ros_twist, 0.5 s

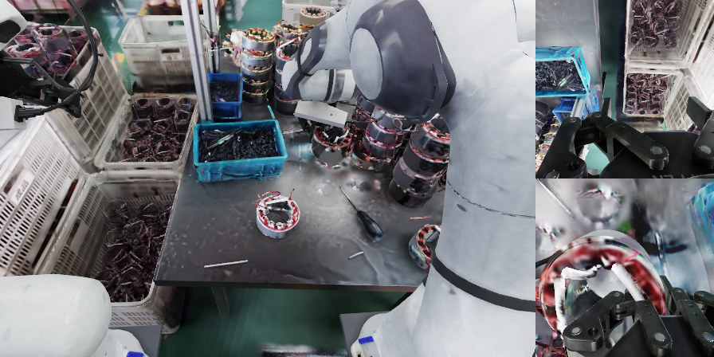R 575 -218 106, 0 -1 -100, 40 92 -1, 25. L 349 356 383, 45 -3 -89, -1 100 -4, 88. Camera -105 -1 719, 65 -6 -76, -6 -100 3

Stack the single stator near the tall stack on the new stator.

right_twist: {linear: {x: -0.080, y: 0.064, z: 0.072}, angular: {x: -0.01, y: 0.01, z: 0.20}}
right_gripper: {position: 0.000}
left_twist: {linear: {x: 0.000, y: 0.000, z: 0.000}, angular: {x: 0.00, y: 0.00, z: 0.00}}
left_gripper: {position: 0.088}
